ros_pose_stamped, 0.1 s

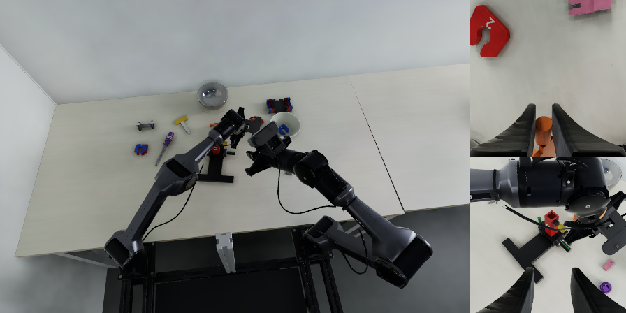R 235 -118 295, 59 47 -65, 61 -79 -2, 29. L 463 -94 65, 40 -12 -91, -86 29 -42, 13. Camera -156 -33 998, 47 -3 -88, -9 -100 -1
right_pose: {position: {x: 0.2345, y: -0.1177, z: 0.2946}, orientation: {x: -0.862, y: -0.286, z: -0.393, w: 0.144}}
right_gripper: {position: 0.0290}
left_pose: {position: {x: 0.4632, y: -0.0944, z: 0.0652}, orientation: {x: -0.573, y: 0.791, z: -0.169, w: 0.131}}
left_gripper: {position: 0.0133}

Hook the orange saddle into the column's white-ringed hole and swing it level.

right_pose: {position: {x: 0.2345, y: -0.1177, z: 0.2947}, orientation: {x: -0.862, y: -0.286, z: -0.393, w: 0.145}}
right_gripper: {position: 0.0304}
left_pose: {position: {x: 0.4623, y: -0.0942, z: 0.0909}, orientation: {x: -0.568, y: 0.793, z: -0.175, w: 0.133}}
left_gripper: {position: 0.0000}
